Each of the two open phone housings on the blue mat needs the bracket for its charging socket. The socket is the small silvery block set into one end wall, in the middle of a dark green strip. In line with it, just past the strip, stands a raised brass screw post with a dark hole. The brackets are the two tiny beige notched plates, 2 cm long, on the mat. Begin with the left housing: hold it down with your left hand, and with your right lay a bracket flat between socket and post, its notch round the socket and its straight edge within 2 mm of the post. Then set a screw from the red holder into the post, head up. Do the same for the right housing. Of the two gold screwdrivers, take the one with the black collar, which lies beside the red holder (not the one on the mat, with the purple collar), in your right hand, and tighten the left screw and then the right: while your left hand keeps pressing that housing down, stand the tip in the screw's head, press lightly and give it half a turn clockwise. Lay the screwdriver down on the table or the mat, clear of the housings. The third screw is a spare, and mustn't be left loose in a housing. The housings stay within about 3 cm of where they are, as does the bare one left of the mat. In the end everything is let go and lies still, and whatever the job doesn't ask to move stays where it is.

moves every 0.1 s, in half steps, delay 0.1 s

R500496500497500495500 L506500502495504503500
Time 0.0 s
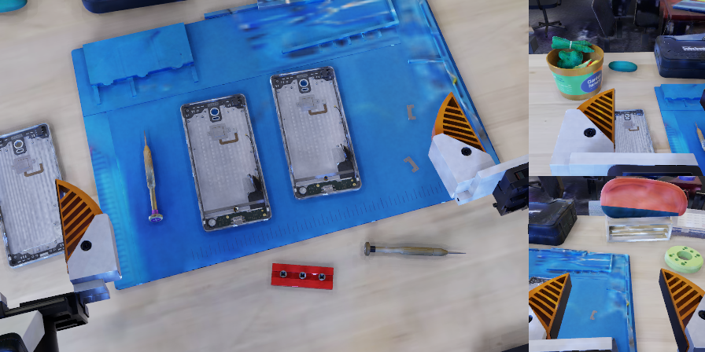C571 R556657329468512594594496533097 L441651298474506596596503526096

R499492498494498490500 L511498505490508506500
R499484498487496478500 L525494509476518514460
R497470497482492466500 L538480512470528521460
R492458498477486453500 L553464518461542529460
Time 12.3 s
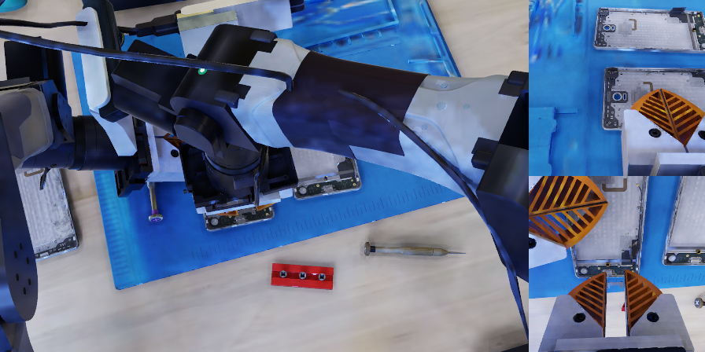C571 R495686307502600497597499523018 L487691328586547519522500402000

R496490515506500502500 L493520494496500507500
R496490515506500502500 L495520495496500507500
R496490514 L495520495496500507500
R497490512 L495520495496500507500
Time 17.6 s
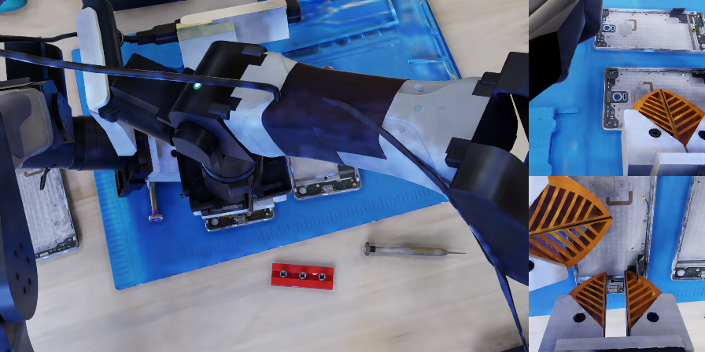C571 R493692308502600499598498521018 L487691328586547519522500402000

R495496503 L493518496496500507500
R495496503 L495518495496500507500
R496496501 L495518495496500507500
R496498501 L493518494496500507500
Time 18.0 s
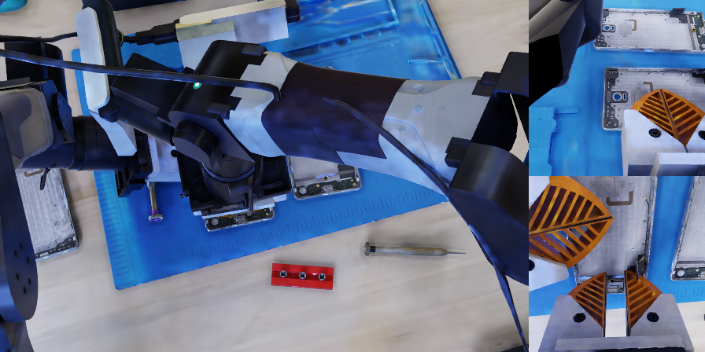C571 R493692308502600499598498522018 L487691328586547519522500402000

R495498503 L493518496496500507500
R496498501 L493518494496500507500
R498498501 L495518495496500507500
L495518495496500507500
L495518495496500507500
L493518496496500507500
R500486500 L493518496496500507500
R502474499 L493518494496500507500
R504456501 L495518495496500507500
R504440501 L495518495496500507500
R515444500 L495518495496500507500
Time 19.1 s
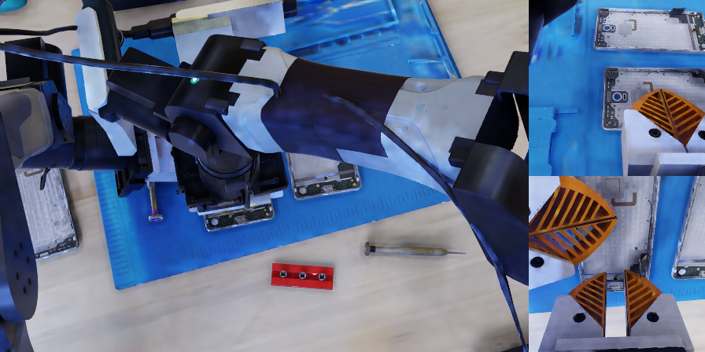C571 R492688310500600500598500521018 L487691328586547519522500402000

R524454496 L493518496496500507500
R528466495 L493518496496500507500
R526472496 L493518496496500507500
R522478495 L495518495496500507500
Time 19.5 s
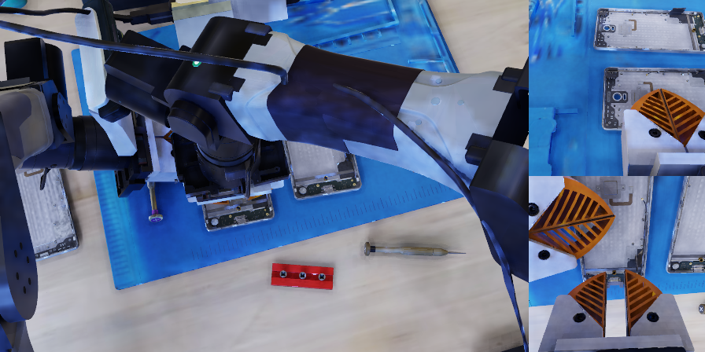C571 R493685310501600500598499521018 L487691328586547519522500402000

R518480494 L495518495496500507500
R515484490 L495518495496500507500
R514490487 L493518496496500507500
R512492485 L493518496496500507500
R511496482 L493518494496500507500
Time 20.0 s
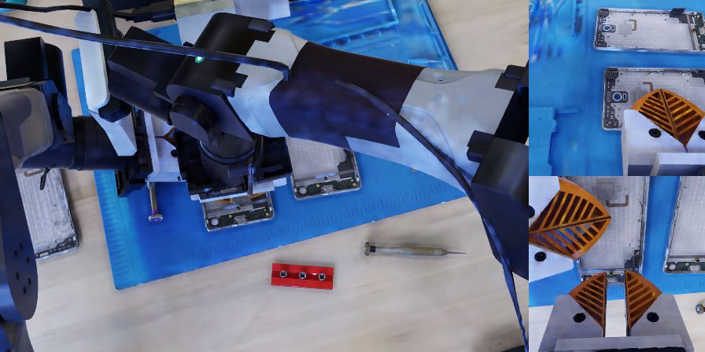C571 R493685311501600500598499521018 L487691328586547519522500402000

R513496483 L495518495496500507500
R514494485 L495518495496500507500
R514492485 L495518495496500507500
R512490485 L493518496496500507500
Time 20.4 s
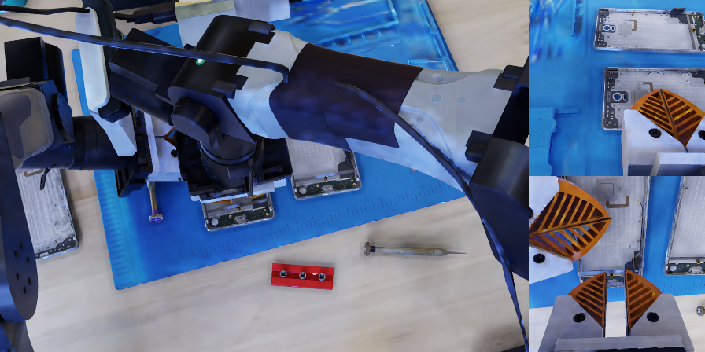C571 R493686311501600500598499521018 L487691328586547519522500402000

R514490485 L493518496496500507500
R514490485 L493518496496500507500
R512490487 L495518495496500507500
R506492491 L495518495496500507500
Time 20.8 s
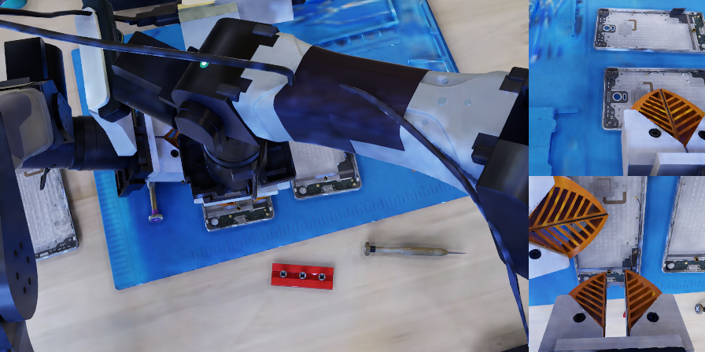C571 R494685310500600500598500522018 L487691328586547519522500402000

R505498495 L493518494496500507500
R507502496 L493518496496500507500
R507504498 L493518494496500507500
R505502497 L495518495496500507500
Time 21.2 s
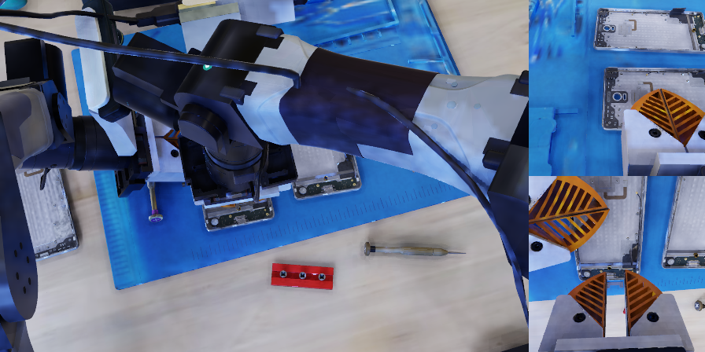C571 R495685309501600500598500522018 L487691328586547519522500402000

L495518495496500507500
L495518495496500507500
L493518494496500507500
L493518496496500507500
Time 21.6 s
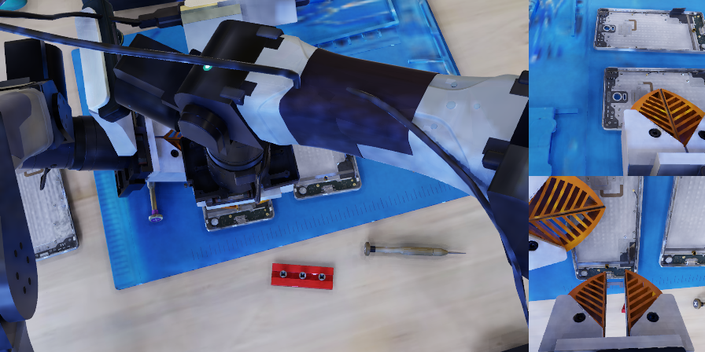C571 R495685309501600499598499521018 L487691328586547519522500402000

R496504499 L493518496496500507500
R494508498 L495518495496500507500
R490516497 L495518495496500507500
R490522497 L495518495496500507500
R488526499 L493518494496500507500
R489528501 L493518496496500507500
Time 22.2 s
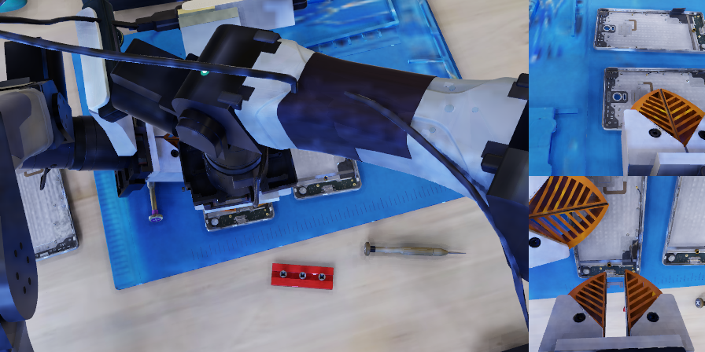C571 R494685308501600500598499522018 L487691328586547519522500402000

R491532502 L493518494496500507500
R493538502 L495518495496500507500
R495542503 L495518495496500507500
R495538503 L495518495496500507500
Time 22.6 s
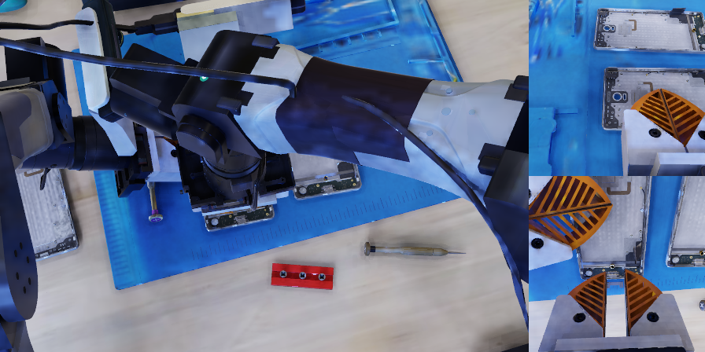C571 R494686308500600500598500521018 L487691328586547519522500402000

R495534503 L493518496496500507500
R495528503 L493518496496500507500
R496526501 L493518496496500507500
R498526501 L495518495496500507500
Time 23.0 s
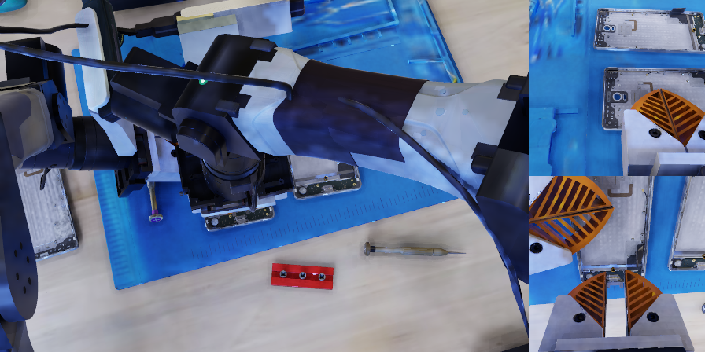C571 R493687308500600500598500521018 L487691328586547519522500402000

R498526501 L495518495496500507500
R499522502 L495518495496500507500
R499514502 L493518496496500507500
R499504502 L493518496496500507500
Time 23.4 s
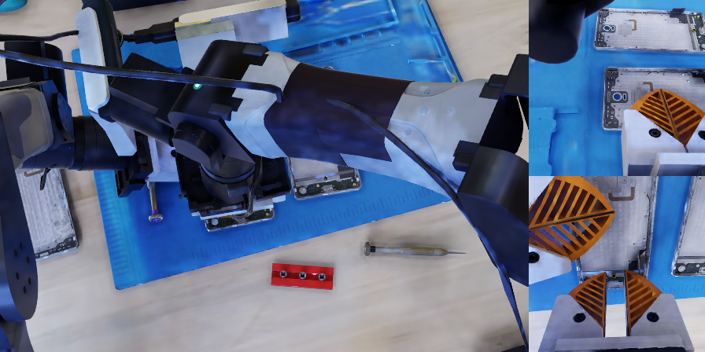C571 R493691308501600499598499521018 L487691328586547519522500402000

L493518496496500507500
L495518495496500507500
L495518495496500507500
R500500500 L495518495496500507500
R500502500 L493518496496500507500
R500504500 L493518496496500507500
R501506502 L493518496496500507500
R501506504 L495518495496500507500
